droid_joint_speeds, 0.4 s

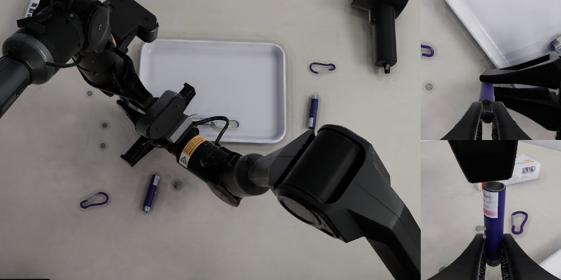R joints 53 139 -60 2 -60 -1, 337 138 49, 60 78 -19, 79 -61 -1, 12. L joints -24 107 -75 -4 57 17, 340 145 116, 9 -8 -99, -63 -77 1, 7. Camera -6 11 856, 33 -1 -94, 1 -100 1

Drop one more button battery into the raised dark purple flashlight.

[0.00, 0.00, 0.00, 0.00, 0.00, 0.00, 0.93, 0.00, 0.00, 0.03, 0.00, -0.03, 0.00, 0.98]
